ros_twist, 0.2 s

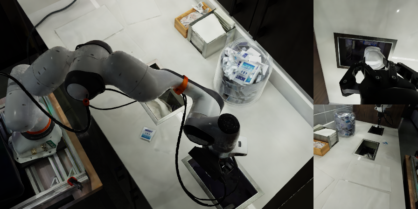R 516 -497 67, -1 -3 -100, -17 99 -3, 65. Camera 68 -825 1484, 24 41 -88, 86 -50 0

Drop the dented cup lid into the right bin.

twist: {linear: {x: 0.009, y: -0.027, z: -0.137}, angular: {x: 0.00, y: 0.00, z: 0.00}}
gripper: {position: 0.026}
